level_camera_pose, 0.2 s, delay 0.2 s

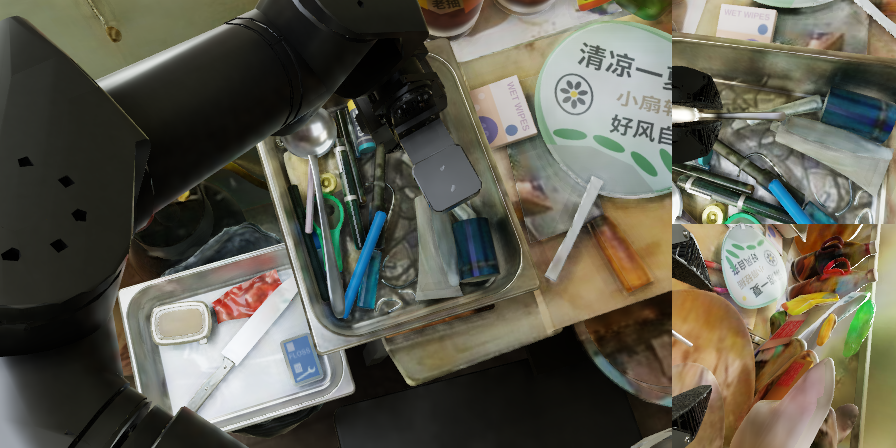R 682 479 273, -50 58 65, 80 2 60, 92. L 92 683 308, 21 97 13, -88 25 -41, 9. Camera 757, 1 96 28, 100 -1 0
R670620318450558565580502560092 L523671327521597513412525459009

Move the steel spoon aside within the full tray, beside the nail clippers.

L528676330522597511413524458000
